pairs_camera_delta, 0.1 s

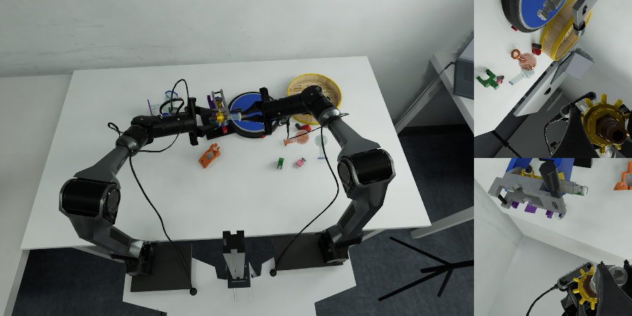R 29 -132 869, -83 12 55, 8 99 -9, 14. L -74 -124 858, 83 -21 51, 1 -92 -40, 40. Camera 924, -1 -46 -89

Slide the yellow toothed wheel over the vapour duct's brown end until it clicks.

R: position x=+0 y=+0 z=+0 rotation rx=-0.1 ry=+0.0 rz=-0.1 grip=-14 | L: position x=-3 y=+1 z=-3 rotation rx=+0.3 ry=-0.3 rz=-0.2 grip=+1
